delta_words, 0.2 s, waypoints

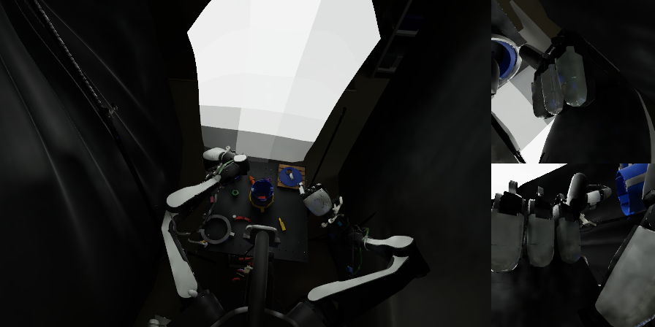R 287 1000 543, -48 70 53, 61 70 -38, 64, tips 36 117 70, 40 28 78, 22 74 4, 36 74 -10, 49 73 -28. L -99 1049 673, 10 99 13, -81 1 58, 24, tips 25 -96 83, 24 -44 85, 23 -73 23, 40 -70 12, 57 -68 2. Camera 1168, 2 83 56, 100 -3 0

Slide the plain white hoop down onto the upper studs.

R right 0 open 6t500499500i500500500 L left 7 away 15 tipaway 5 cw 7 tipright 3 open 7t500500500i500500500
